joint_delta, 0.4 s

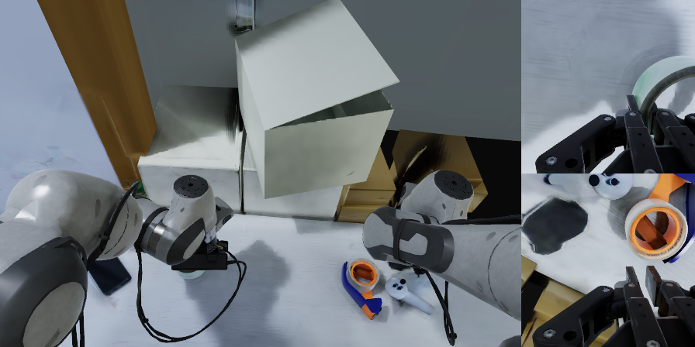R joints -8 -12 -1 -157 5 152 -39, 419 -362 150, 13 3 -99, -45 89 -3, 14. L joints -9 13 -15 -142 7 154 -29, 431 101 56, -1 0 -100, 0 100 0, 11. Camera 0 -2 996, 61 -5 -79, -2 -100 4

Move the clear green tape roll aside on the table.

R525400483466563528490501 L531484515449494539547490
